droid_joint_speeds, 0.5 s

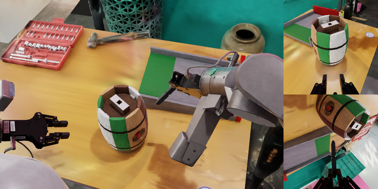R joints 42 79 -56 -125 -47 -21 34, 417 -169 241, 55 47 -69, 1 83 56, 9. L joints -69 73 122 -116 -52 -13 -2, 334 106 129, 41 -78 -47, -88 -47 0, 28. Camera 12 -202 725, 60 17 -78, 19 -98 -8

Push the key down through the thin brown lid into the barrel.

[0.44, -0.85, 0.03, 0.11, -0.95, -1.38, -0.08, 1.00, 0.00, 0.00, 0.00, 0.00, 0.00, 0.00, 0.00, 0.62]
